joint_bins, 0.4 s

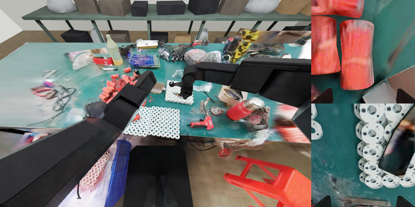R joints -67 30 95 -73 -64 28 77, 573 -180 119, -4 -17 -98, 97 -23 0, 57. L joints 44 7 -28 42 42 62 -36, 707 118 59, 40 21 -89, 66 -74 13, 58. Torso joints 40. Base. Camera 220 23 598, 50 0 -86, 0 -100 0

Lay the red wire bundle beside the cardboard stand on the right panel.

128 128 128 128 128 128 128 149 142 136 149 77 142 98 161 148 128 128 128 128
